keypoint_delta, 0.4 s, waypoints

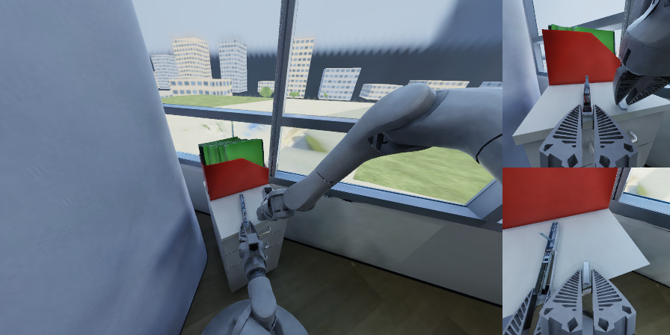R 67 614 499, -8 83 55, 99 0 14, 22. L -20 624 447, -18 20 96, 98 0 18, 26. Base. Camera 637, 0 54 84, 100 -1 0

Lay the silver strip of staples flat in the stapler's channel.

R500504499495501500504501501 L500500500490500498510500502
